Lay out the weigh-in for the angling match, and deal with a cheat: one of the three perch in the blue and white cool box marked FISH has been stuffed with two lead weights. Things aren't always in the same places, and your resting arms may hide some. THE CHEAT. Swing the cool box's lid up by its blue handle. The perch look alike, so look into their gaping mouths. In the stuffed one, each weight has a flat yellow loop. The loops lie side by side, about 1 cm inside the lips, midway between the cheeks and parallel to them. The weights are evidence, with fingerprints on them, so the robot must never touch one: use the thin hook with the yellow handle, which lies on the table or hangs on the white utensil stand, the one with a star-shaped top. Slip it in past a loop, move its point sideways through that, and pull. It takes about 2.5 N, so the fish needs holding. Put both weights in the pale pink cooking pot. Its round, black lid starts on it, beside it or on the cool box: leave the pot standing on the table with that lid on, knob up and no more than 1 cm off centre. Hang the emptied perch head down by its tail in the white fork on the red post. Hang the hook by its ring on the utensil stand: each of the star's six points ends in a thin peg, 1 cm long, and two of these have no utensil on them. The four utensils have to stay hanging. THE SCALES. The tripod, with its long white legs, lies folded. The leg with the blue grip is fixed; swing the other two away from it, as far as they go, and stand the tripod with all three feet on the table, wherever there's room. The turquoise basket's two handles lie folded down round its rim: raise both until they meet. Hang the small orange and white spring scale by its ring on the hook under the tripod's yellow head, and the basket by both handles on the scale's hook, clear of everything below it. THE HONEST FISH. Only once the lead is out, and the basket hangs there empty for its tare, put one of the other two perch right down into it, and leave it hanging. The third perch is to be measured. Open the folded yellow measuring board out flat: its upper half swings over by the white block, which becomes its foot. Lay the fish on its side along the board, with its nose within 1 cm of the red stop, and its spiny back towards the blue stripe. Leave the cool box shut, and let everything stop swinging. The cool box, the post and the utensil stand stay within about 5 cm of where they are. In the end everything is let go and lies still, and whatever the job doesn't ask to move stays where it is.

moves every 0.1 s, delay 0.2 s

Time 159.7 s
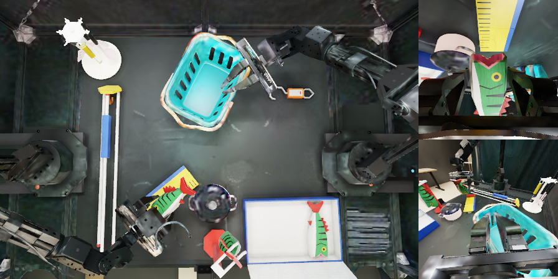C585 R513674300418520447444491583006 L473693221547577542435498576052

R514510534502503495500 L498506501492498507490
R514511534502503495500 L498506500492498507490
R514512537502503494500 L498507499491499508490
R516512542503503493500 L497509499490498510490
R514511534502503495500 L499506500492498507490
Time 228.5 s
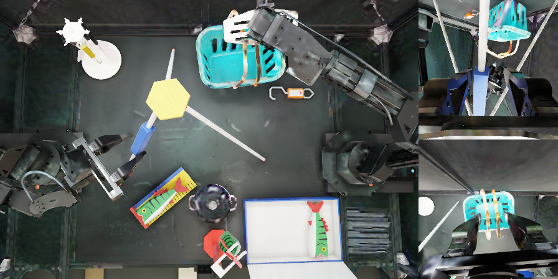C585 R527657330496587549599498511055 L463658261576533556438510578044

L501496499
R500507500 L489492490
R500515500 L478487482
R500513500 L481487481501503499500
R501514500 L478486480501503499500
R501517500 L474484480
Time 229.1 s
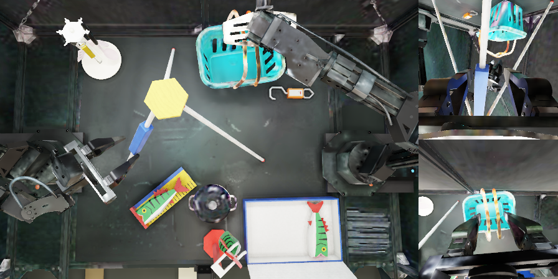C585 R527660330496587549599498511055 L457657257576533556438509578044

R501514499 L480485481
R501514500 L491489488
R501517499 L499491496
R500513499500499499480 L501492497
R499508499500499499480 L502492496498501497500
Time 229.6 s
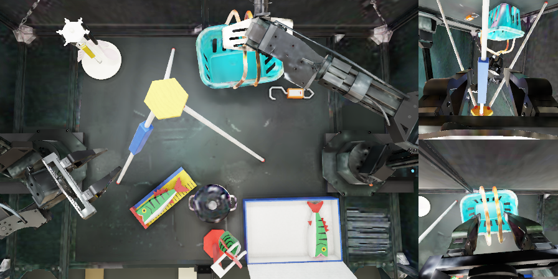C585 R527666330496587549599498511055 L450655253575533557438507578044

R498503500500500500489 L502493496498502498500
R497502499 L502493496499502498500
R498502499500500500484 L502492496499502497500
R498501499500500500484 L502493496499502498500
R498499499500499500490 L503493495499502498500
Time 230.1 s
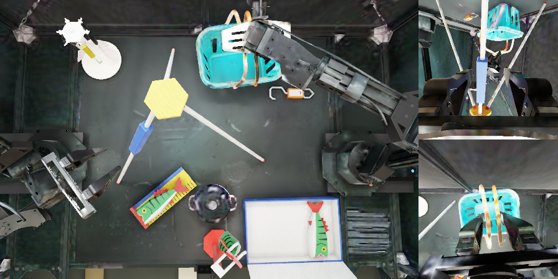C585 R527669330496587549599498511030 L450655253575533557438508578044

L503493496
L503493495499502498500
L502493496
L502493496
R499499499500500500520 L503493496499502498500
R499499499500500500520 L503493496500502498500
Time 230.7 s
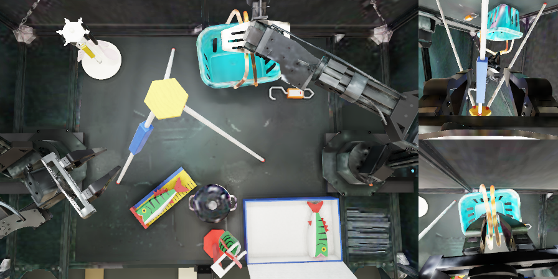C585 R527669330496587549599498511020 L450655253575533557438508578044

R498499499500500500511 L503493496
R498499499 L503493496500502497500
L503493496499502498500
R498498499 L502493496
R498498499 L502493496
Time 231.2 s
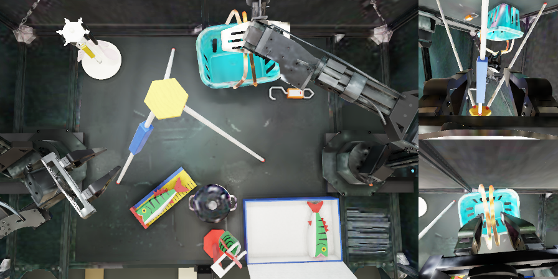C585 R527669330497587549599498511039 L450654253575533557438508578044

R499483498 L503493496
R500469498500500501500 L503493496500502498500
R500459497500501502500 L503493495500502498500
R501469497 L503493496
R513477490498506506500 L503493496
R524479484496511511500 L503493496
R522483487497509509500 L503493496
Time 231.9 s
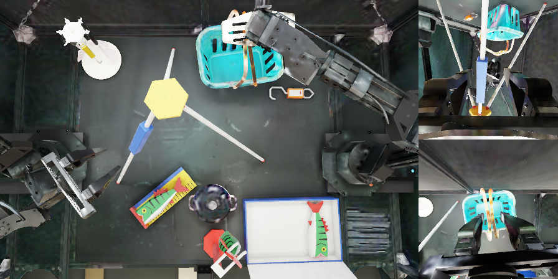C585 R527659329497588547600499508039 L450654253575533557438508578044

R527493488496512508500 L503493496
R533502487494515508500 L503493496
R537506486492518510500 L502494496
R537510487492519509500 L501497497
R535515489492520508500 L500498498
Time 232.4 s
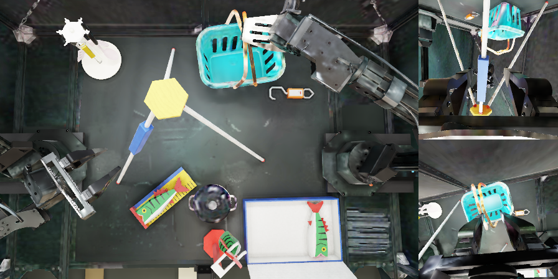C585 R538655322493591541598514488039 L450653252576533556438509578044

R534519490491520507500 L500498498
R532522491491520506500 L501498498
R533524492491521505500 L500499499
R531526493491521504500
R531528494491521504500
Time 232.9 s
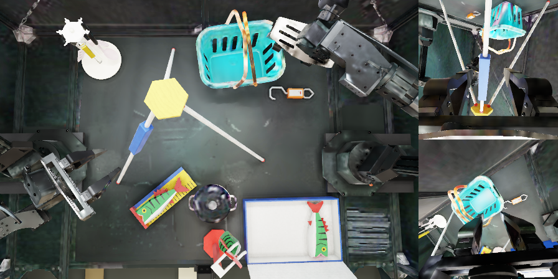C585 R551663318494595532588520456039 L450653252576533556439509578044

R530529495491521503500
R530530495491521503500
R529532494491521503500
R528532494492521503500
R526532493492521503500
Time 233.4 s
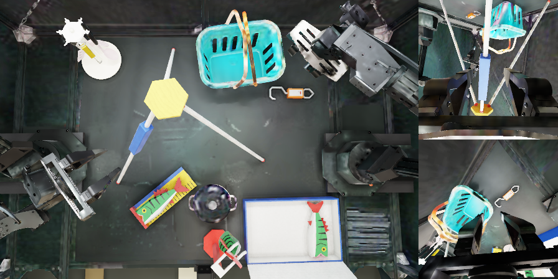C585 R563674316497598521568517429039 L450653252577532556439509579044

R525533492491521503500
R524535491491522504500
R523536491491522504500
R520537490491522505500
R517537489491521505500
